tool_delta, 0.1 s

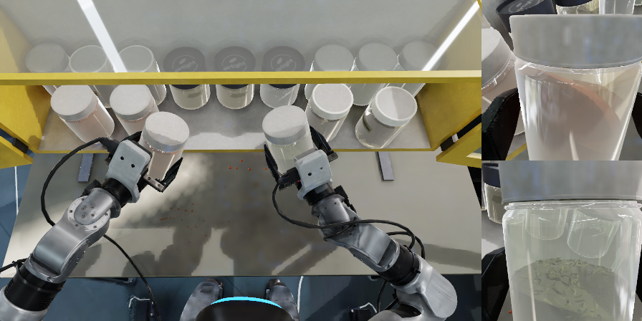R 86 520 278, -39 3 92, 90 -19 39, 79. L -151 526 262, 45 32 83, 82 23 -53, 79. Camera 805, 0 91 41, 100 0 0

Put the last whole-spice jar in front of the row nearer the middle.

R511497528494520509471 L524508531502522489470
